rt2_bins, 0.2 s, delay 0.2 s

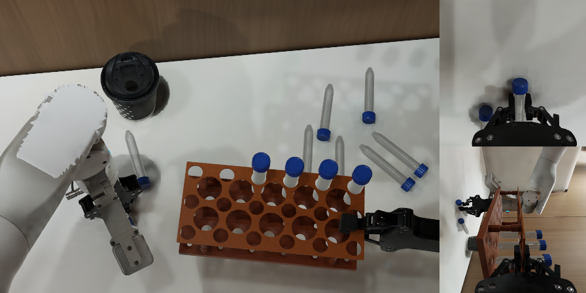R 437 -141 222, 24 97 0, -1 0 100, 4. L 558 154 18, 0 -7 -100, -35 93 -7, 13. Camera 208 35 970, 42 -4 -91, -10 -100 0

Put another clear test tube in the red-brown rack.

0 128 128 128 128 128 128 255 129 128 141 127 127 128 255
